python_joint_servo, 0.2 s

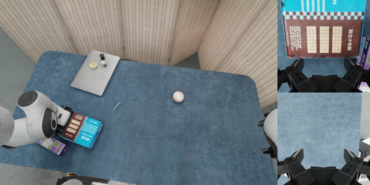R joints -10 -29 -20 -144 -11 116 23, 337 -461 300, 0 0 -100, -100 1 0, 85. L joints 6 0 16 -166 -3 165 79, 316 377 44, 0 -1 -100, -99 17 0, 85. Camera 153 -42 897, 43 7 -90, 17 -99 0
right.servo_j([-0.183, -0.502, -0.347, -2.514, -0.186, 2.032, 0.395])
right.gripper.move(0.085)
left.servo_j([0.099, -0.001, 0.280, -2.899, -0.054, 2.888, 1.384])
left.gripper.move(0.085)

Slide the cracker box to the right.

left.servo_j([0.052, 0.013, 0.242, -2.925, -0.009, 2.935, 1.212])
